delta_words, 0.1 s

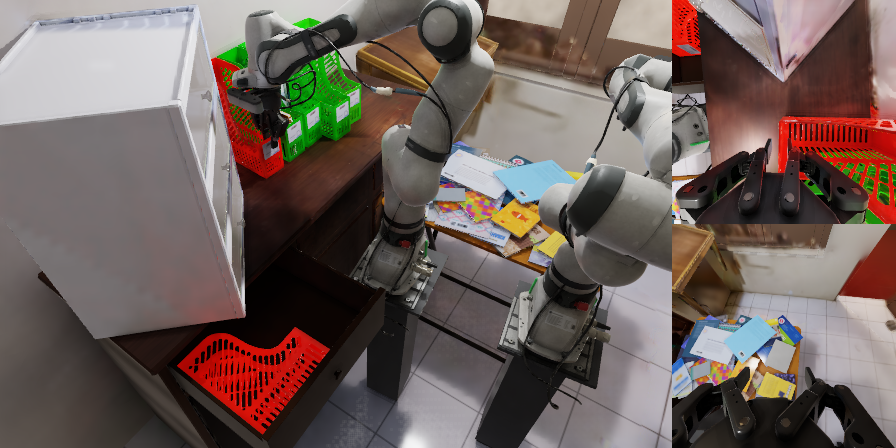R 747 663 962, 20 89 42, 88 3 -48, 89. L -224 743 1101, -7 99 -11, -76 2 65, 29. Camera 1047, -3 70 71, 100 4 0

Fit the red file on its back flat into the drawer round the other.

L left 3 down 8 near 3 tipleft 1 close 9
